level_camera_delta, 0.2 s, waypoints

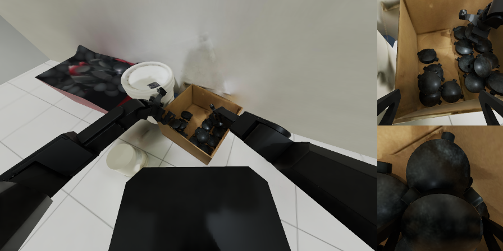R 210 674 436, 18 95 26, 89 -27 36, 99. L -116 432 346, 51 70 50, 70 0 -71, 99. Base. Camera 755, -1 86 51, 100 1 0

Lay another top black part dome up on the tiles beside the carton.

R500500500500500500501 L500500500500500500501
